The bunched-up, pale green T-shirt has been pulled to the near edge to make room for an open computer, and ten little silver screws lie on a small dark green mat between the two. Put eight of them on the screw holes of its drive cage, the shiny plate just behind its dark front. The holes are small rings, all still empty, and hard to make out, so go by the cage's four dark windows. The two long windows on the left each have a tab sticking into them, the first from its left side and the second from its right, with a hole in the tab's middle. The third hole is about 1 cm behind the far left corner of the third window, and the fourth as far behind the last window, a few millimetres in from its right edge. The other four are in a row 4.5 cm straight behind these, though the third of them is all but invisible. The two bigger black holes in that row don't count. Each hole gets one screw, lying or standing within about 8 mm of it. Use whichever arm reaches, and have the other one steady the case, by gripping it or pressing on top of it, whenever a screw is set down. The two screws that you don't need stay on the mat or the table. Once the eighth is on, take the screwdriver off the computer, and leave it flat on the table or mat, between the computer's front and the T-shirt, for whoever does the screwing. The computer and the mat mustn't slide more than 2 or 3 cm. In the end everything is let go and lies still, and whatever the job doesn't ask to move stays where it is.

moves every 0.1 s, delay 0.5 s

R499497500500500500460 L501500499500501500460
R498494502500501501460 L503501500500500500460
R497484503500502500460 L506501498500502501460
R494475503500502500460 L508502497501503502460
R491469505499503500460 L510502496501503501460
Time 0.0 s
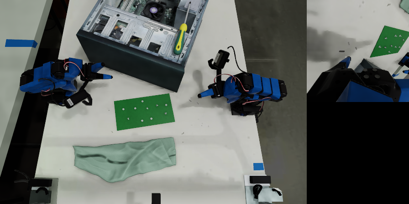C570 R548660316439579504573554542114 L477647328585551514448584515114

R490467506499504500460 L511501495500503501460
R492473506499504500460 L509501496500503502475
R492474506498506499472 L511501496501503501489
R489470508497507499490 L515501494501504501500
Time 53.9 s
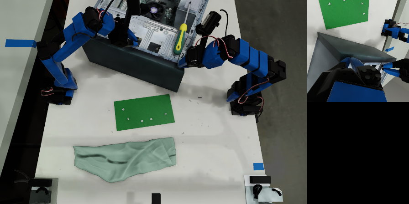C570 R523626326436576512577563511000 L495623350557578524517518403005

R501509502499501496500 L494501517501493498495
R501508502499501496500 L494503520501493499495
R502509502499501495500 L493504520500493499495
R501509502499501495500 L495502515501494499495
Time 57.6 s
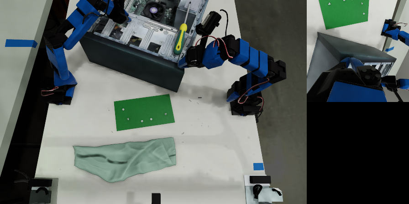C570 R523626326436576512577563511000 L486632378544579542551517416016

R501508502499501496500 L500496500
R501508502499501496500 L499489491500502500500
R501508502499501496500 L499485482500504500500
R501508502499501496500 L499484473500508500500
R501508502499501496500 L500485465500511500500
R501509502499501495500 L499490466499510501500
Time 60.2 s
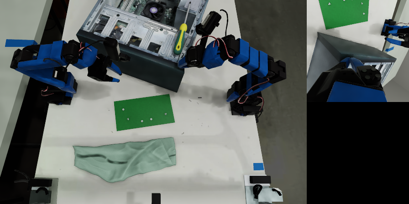C570 R523626326436576512577563511000 L484636322558581500475517405016

R501508502499501496500 L499528489500506501500
R501509502499501495500 L497531490501506503500
R501509502499501495500 L497523492501505502500
R501508502499501496500 L497519494500503502500
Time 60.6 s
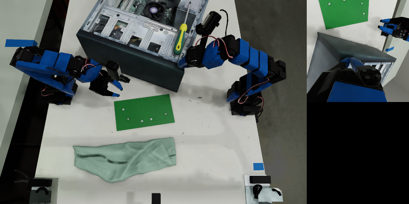C570 R523626326436576512577563511000 L484646315557582491461517410016

R501508502499501496500 L498517496500502502500
R501508502499501496500 L498514497501502502500
R501508502499501496500 L498511496
R501508502499501496500 L498510496
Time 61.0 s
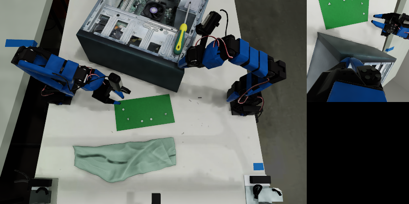C570 R523626326436576512577563511000 L484655311556582488455517412016

R501509502499501495500 L498509497500502501500
R501508502499501496500 L498506498
R501508502499501496500 L497506498
R501508502499501496500 L498508498
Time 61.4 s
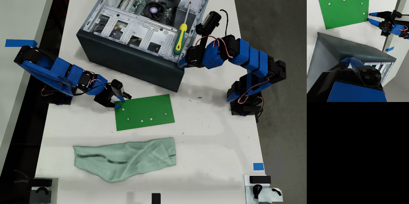C570 R523626326436576512577563511000 L484661310554583487453517413016

R501508502499501496500 L497509497
R501508502499501496500 L498505497
R501508502499501496500 L498502498
R501509502499501495500 L498501498
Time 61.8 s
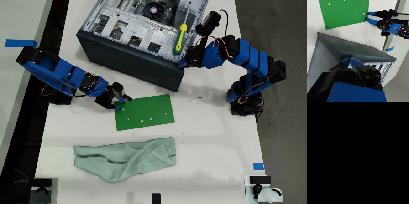C570 R523626326436576512577563511000 L484664310554583487453517413016

R501509502499501495500 L499501498
R501508502499501496500 L498502498
R501508503499501496500 L499501497
R501508503499501496500 L499501498
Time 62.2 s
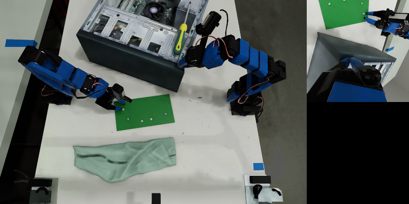C570 R523626326436576512577563511000 L484666310553583487453517414016

R501508502499501496500
R501508502499501496500
R501508502499501496500
R501508502499501496500
R501508502499501496500
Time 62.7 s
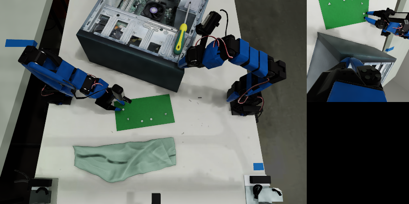C570 R523626326436576512577563511000 L484666309553583486452517414016

R501508502499501496500
R501509502499501495500 L502504499
R501509502499501495500 L505507497500502500500
R501508502499501496500 L504505497
R501508502499501496500 L502504498
R501508502499501496500 L500502500500500501483
R501508502499501496500 L499502500500500501483
R501508502499501496500 L499502501500500501492
R501508502499501496500 L499502501
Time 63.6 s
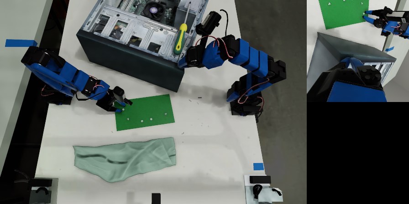C570 R523626326436576512577563511000 L484668309553583486451517414016

R501509502499501495500 L498502501
R501509502499501495500 L498502501
R501508502499501496500 L499498500
R501508503499501496500 L499495500
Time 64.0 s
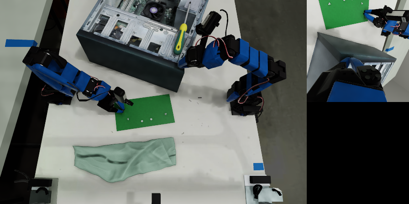C570 R523626326436576512577563511000 L485668308554583485451517415004

R501509502499501496500 L500485501
R501508502499501496500 L501476502500499499496
R501509502499501495500 L504463506499496496496
R501509502499501495500 L505455511499493496496
R501508502499501496500 L505450520499488495496
